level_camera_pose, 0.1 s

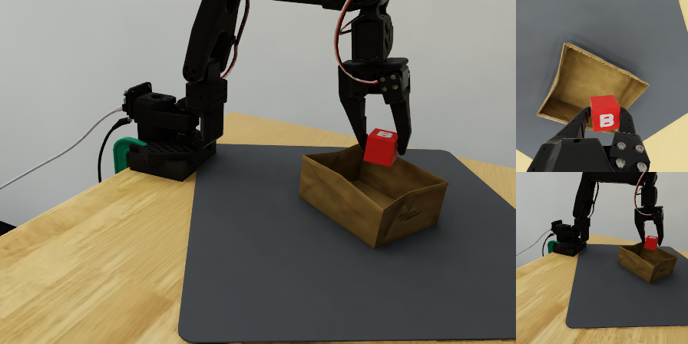R 143 173 456, 15 99 -7, 85 -17 -49, 31. Camera 263, 2 43 90, 100 -6 0
R536543364515599493585483451031

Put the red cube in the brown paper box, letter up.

R536548364517598492585482451000
